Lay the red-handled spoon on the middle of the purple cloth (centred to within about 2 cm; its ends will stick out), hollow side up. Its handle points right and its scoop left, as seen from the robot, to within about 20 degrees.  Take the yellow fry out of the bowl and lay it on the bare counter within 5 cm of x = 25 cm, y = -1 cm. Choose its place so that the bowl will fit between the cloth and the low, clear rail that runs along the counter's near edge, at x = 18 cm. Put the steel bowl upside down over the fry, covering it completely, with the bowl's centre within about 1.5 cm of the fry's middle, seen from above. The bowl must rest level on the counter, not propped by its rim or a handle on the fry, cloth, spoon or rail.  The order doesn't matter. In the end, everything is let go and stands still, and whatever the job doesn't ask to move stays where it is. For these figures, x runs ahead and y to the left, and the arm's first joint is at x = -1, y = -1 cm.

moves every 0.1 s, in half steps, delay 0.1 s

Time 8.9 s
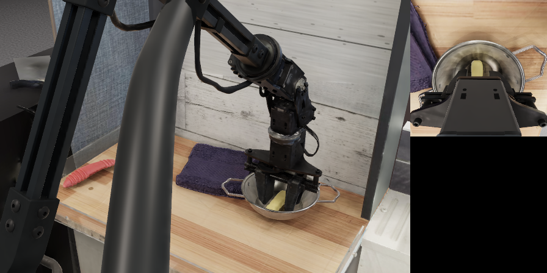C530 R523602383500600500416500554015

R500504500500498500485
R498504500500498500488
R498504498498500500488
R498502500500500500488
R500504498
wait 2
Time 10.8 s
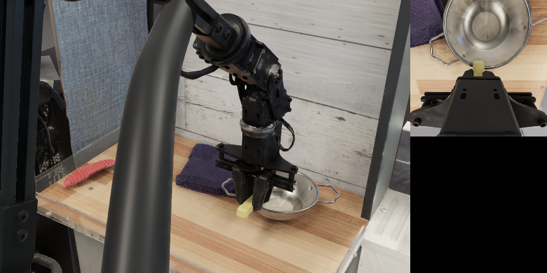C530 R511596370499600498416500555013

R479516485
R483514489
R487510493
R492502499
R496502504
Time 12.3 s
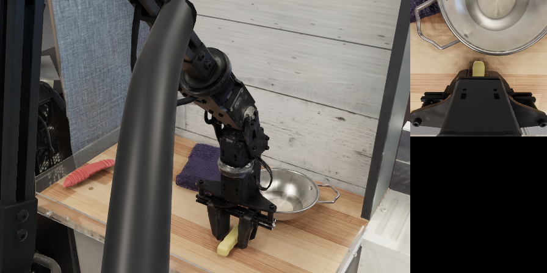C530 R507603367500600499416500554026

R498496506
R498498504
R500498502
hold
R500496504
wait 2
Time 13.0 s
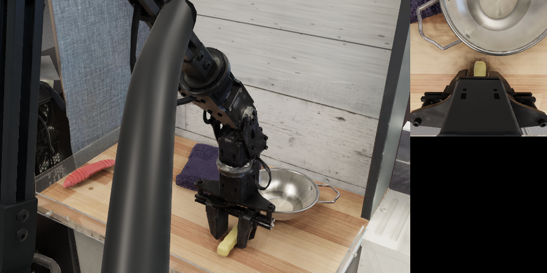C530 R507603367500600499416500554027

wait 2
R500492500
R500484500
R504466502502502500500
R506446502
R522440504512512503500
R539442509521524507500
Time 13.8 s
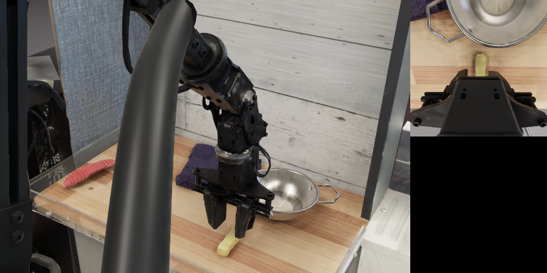C530 R506598367498600499417499555027

R557454508529540512500
R570464503535550516500
R574478497535554518500
R574488495535554518500
R572496493535554520500
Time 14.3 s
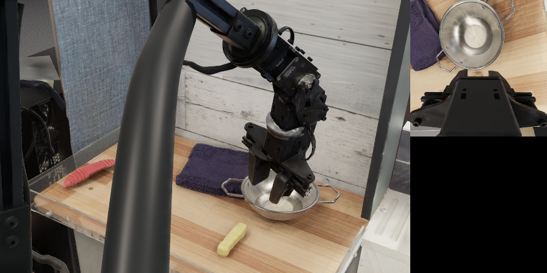C530 R518588371491595529443471577027

R570500491535554520500
R570500493535552520500
R568502493533552518500
R556516498529546516500
R546528503525538514500
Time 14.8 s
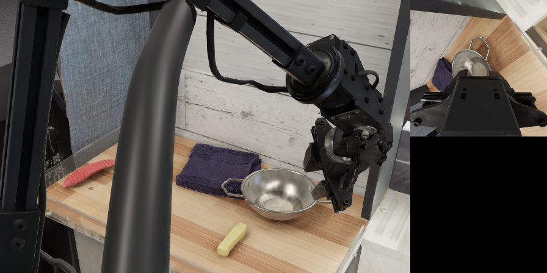C530 R533587373495579561486439578027

R528534504515524509500
R516534503506516506500
R508520499504508502500
R506510496
R506504496
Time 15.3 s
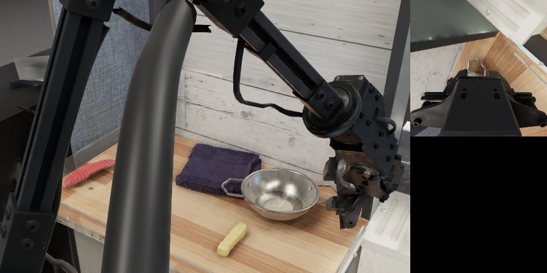C530 R537592375501572569501431572027

R506502496
R506502496
R506504496
R504504496
R504502496
R504500498
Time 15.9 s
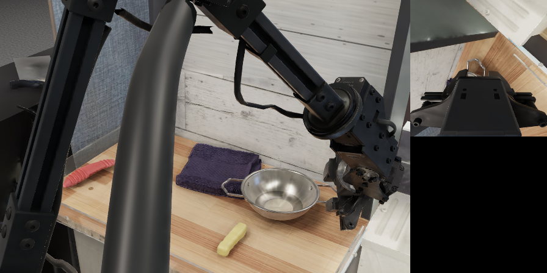C530 R538592375501572569501431572027

hold
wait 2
R500506506
R501514512
R501518516
R499516518
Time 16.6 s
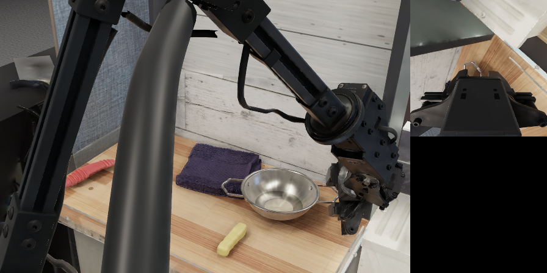C530 R539594375502572569503431572027

R499512516
R497512516
R495510518
R495508518
R495510518
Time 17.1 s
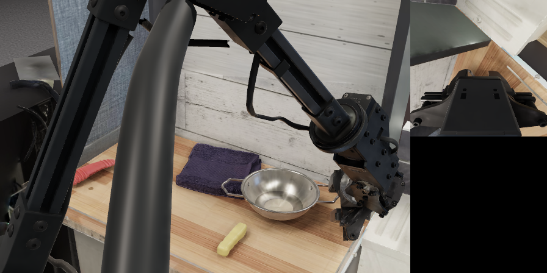C530 R540597377503572569504431572027

R495508516
R493504513500496500473
R493498511500496500473
R495498508500498500486
R495498508
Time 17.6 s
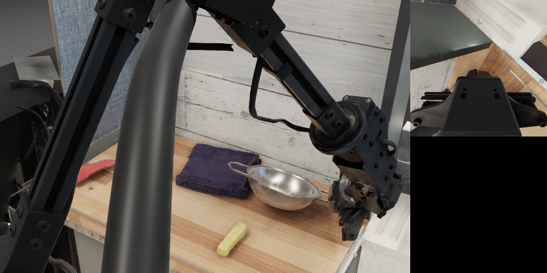C530 R540598378503572569504431572004

R493498509
R494500504
hold
hold
hold
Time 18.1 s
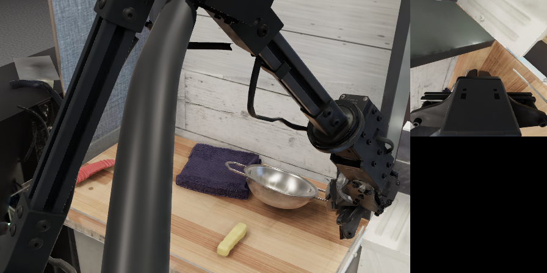C530 R539598379502572569504431572004

hold
R498488502
R500478500
R498458500496496496497
R496436500491492489497
R492430505482484475497
R484436507472476468497
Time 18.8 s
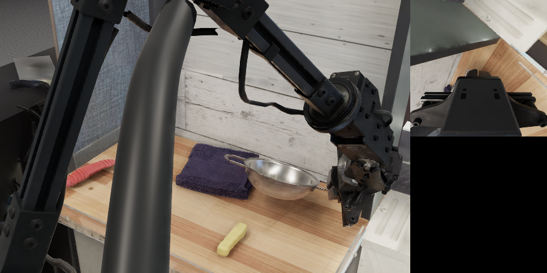C530 R539592378503577564499436577004

R479444510467472464497
R479450510465472460497
R475452512465472460497
R469454514465470460497
R469458512465470460497
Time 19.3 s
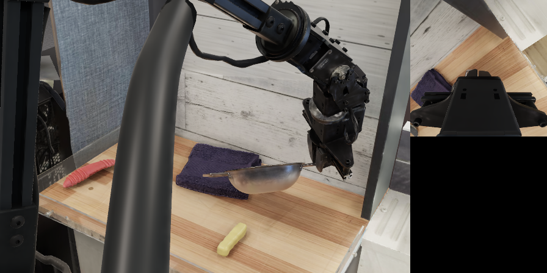C530 R533583378515592537464470589004

R465462513463470461497
R461470513463468463497
R459474511463468465497
R461478511463470465497
R459482511461470463497
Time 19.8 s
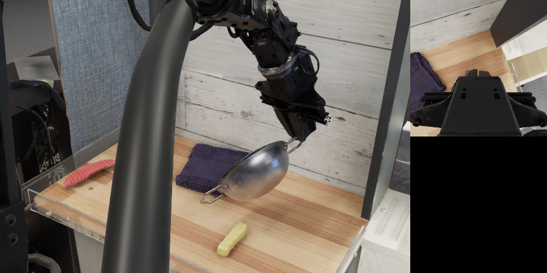C530 R527575381541590514439516578004

R461486511461470463497
R461488509461470465497
R465498509461470465497
R467506508461470465497
R469522508459472465497
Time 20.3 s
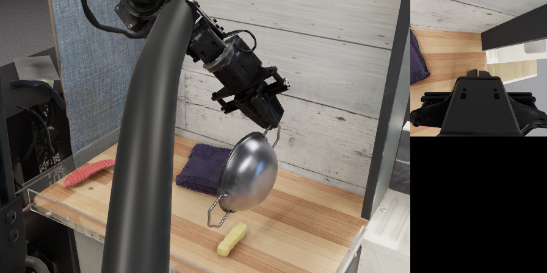C530 R519573382567574499436559549004

R470534506457472465497
R472544504457472465497
R476548504460474467497
R484540503468480476497
R488530501477486484497
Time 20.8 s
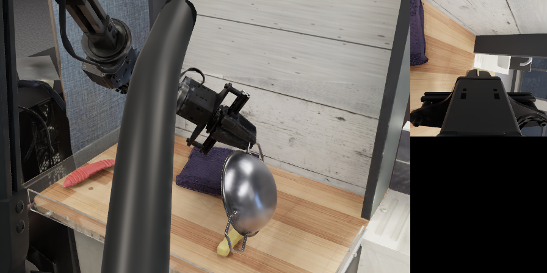C530 R513581383587550495451586511004

R496512498489494491497
R498506498496498496497
hold
hold
R500508498
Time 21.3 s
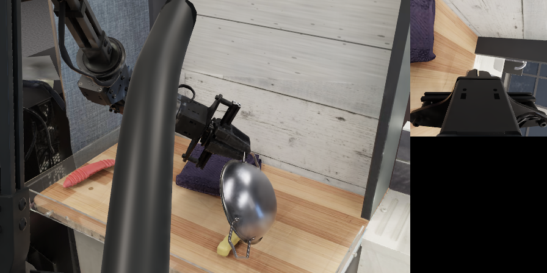C530 R512583384589545496455589504004

R500516500
R496530500498500494497
R494538502497502492497
R486538503496502498497
R480538503498500504497
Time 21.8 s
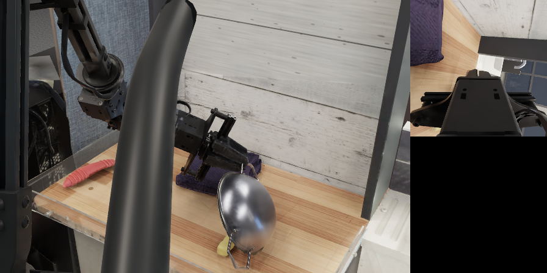C530 R511588383591541495459591502004

R486528501
R486526499500502506497
R486522499503504510498
R486524497501504510498
R488522499501502508498
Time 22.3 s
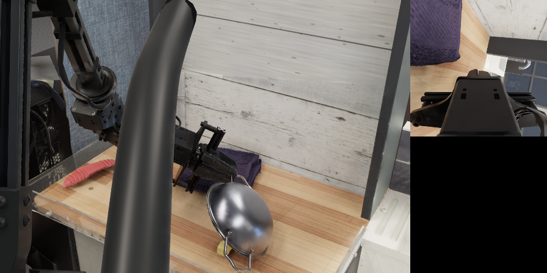C530 R508593384590542495458591501003

R490518499501502508498
R490518497502502506498
R490520499502502506498
R490522499
R492516499500502504540
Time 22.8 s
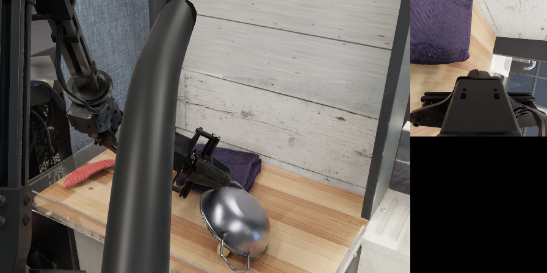C530 R506595384589544495456590501002

R496514496500504504540
R498508496500502504529
R498504498502502502509
hold
hold
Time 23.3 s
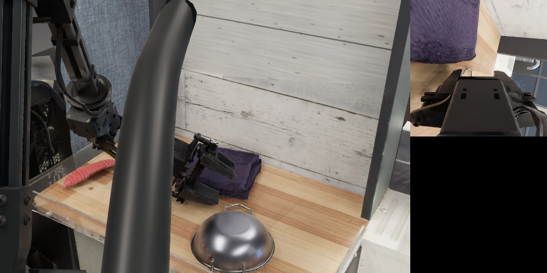C530 R506597384589546494454589501041

hold
hold
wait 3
R496498500
R492496501
R480482503
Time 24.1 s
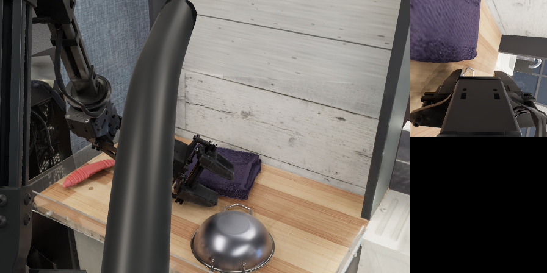C530 R505597383588546494454589502041

R474466504
R463456511507506512500
R457448515512512521500
R450452524520522533500
R442462528527530540500
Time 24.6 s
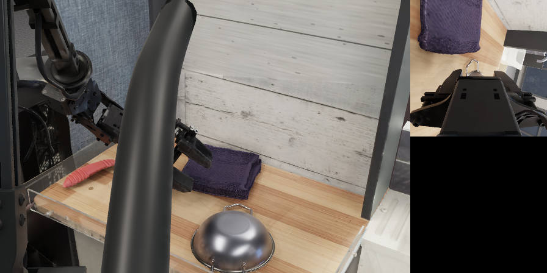C530 R496592385581558489443582510041

R436472533527534546500
R430478535528534548500
R426484537528534548500
R423490538527534546500
R419494538527532546494
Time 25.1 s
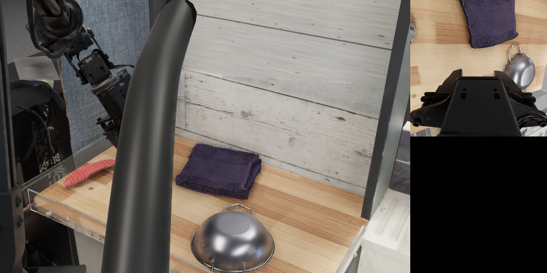C530 R476589394540590485425542551041

R417498540528532548494
R430508535523530544494
R446518528521526537500
R471524514512518523500
R492526503505510512500
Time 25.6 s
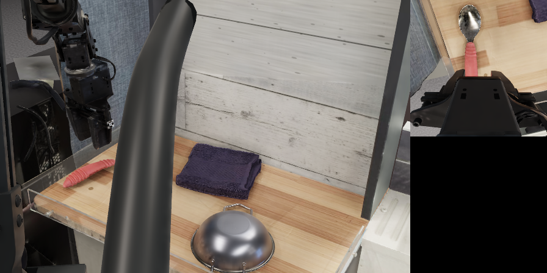C530 R459591403504600500432503573034

R500516500502506506500
R504506496
R506502498
R506500498
R506500498
R504500498
hold
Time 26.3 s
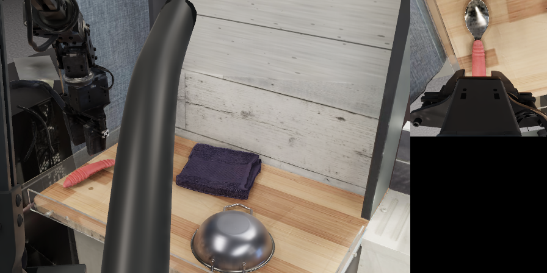C530 R458593402501600501433500574034

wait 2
R500514500
R496528500500498500500
R496522498
R498522496
R498522498
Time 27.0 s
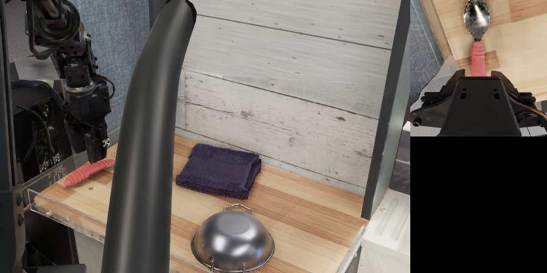C530 R458596403501600501433500574034

R498524498
R498522498
R500518498
R500514498
R500514498
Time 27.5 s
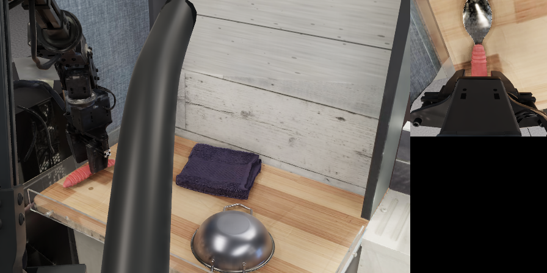C530 R458601403501600501433500574034

R500518498
R500516498
R500510496498498500466
R500504498498498500466
R500502500498500500479
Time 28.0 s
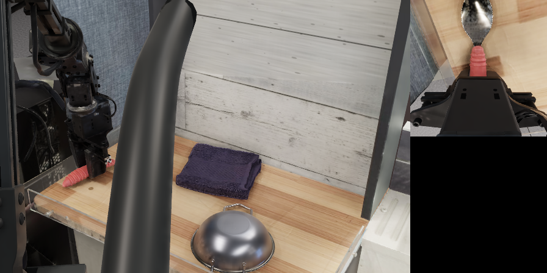C530 R458603403501600501433500574022

R500502498498500500479
R500502498498500500479
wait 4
R502492500500498500490
R502482500500496500490
R520466495500480500490
R536450493502464500490
R556448494504452500490
R576452493504442500490
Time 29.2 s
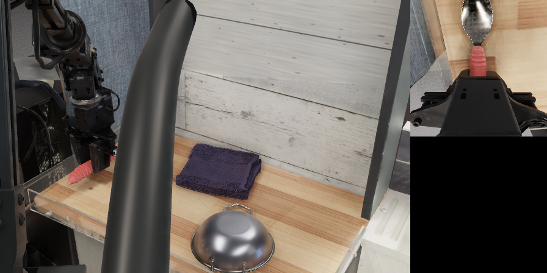C530 R461599401501600499418501558022

R580466494504438500490
R578476496504440500490
R576484499504440500490
R574486501504438500490
R574488501502440500490
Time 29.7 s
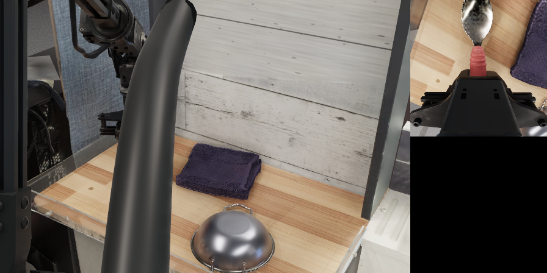C530 R478595399500600499400500499022

R574490501502440500490
R574494501502438500490
R574498497500440500490
R574498499500442500490
R572498499500444500490
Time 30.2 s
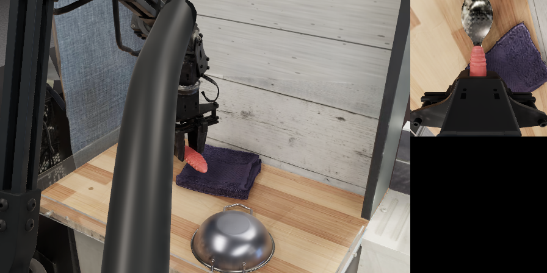C530 R494594399500600499419500442022

R568506501502454500490
R564514501500464500490
R546524499500480498490
R530528498500492500490
R516522497
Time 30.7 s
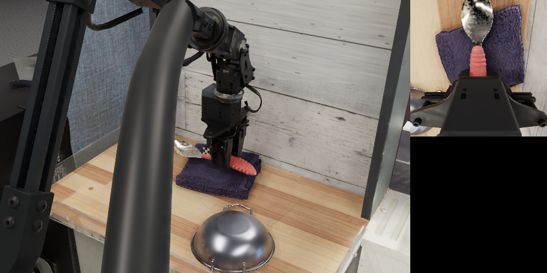C530 R507599399499600497445497417022

R510512501
R508504501
R508502499
R508502497
R508502497
R506502498
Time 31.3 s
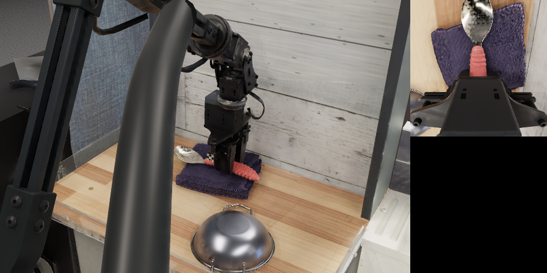C530 R508600400499600499445498416022

R504502498
R504500498
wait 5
R500498502500500498516
R500500500500500500516
R500500500500500500513
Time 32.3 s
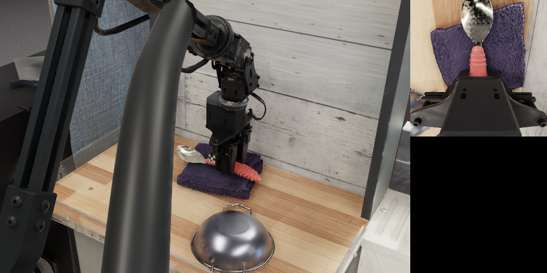C530 R509601399499600498444498417035

R498494502
R496494504
R496496504
R496496504
R496486502
R496476502
R498452498
R496430494
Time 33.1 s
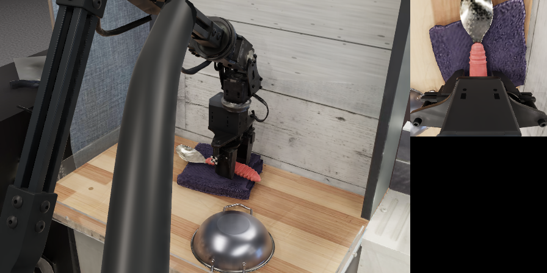C530 R509600399499600498444498417036

R491416493
R489410487
R491428489
R495448492
R496476494
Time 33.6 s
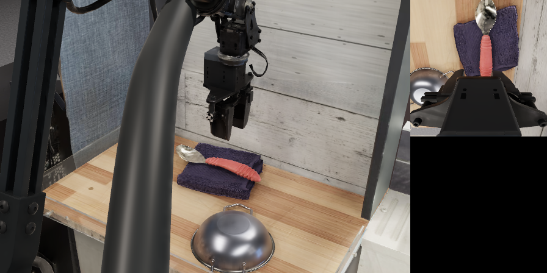C530 R507583396499600499444498417036

R498488498
R500494500
R500494500
R500496498
hold
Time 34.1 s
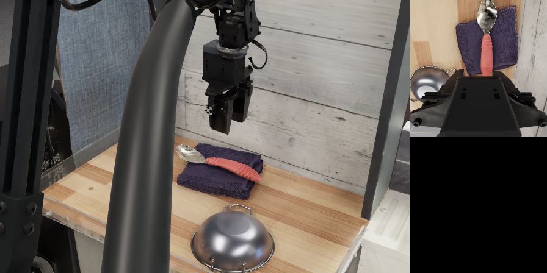C530 R507581396499600499444499417036

hold
hold
hold
hold
hold
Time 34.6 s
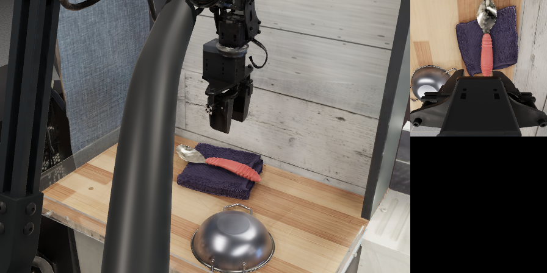C530 R507581396499600499444499417036

hold
hold
hold
hold
hold
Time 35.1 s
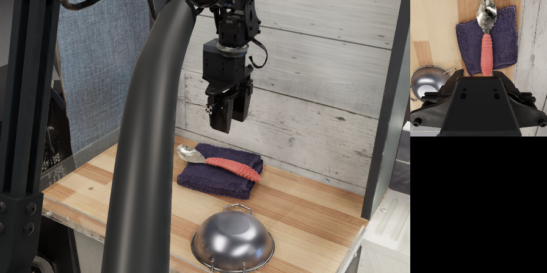C530 R507581396499600499444499417036

hold
hold
hold
hold
hold
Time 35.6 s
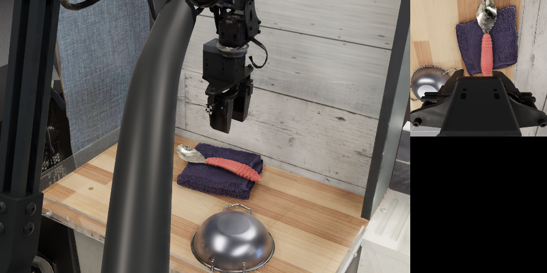C530 R507581396499600499444499417036

done
